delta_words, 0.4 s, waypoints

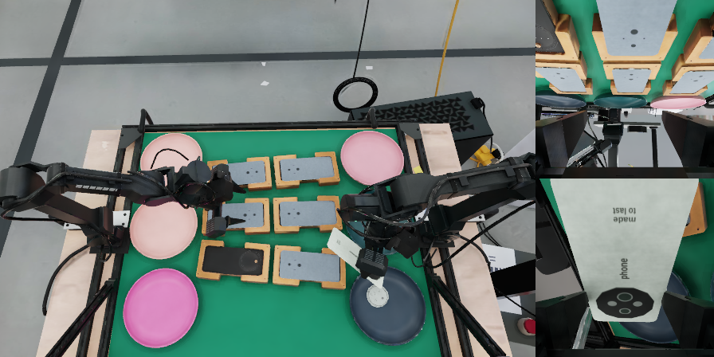R 222 835 165, -14 84 -52, 36 54 76, 73. L -86 856 321, 79 61 0, -1 1 100, 79. Camera 989, -2 91 42, 100 2 0

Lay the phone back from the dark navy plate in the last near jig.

R left 39 up 41 away 27 tipnear 15 cw 22 tipleft 6 close 41 L right 14 up 34 near 6 tipright 12 open 1
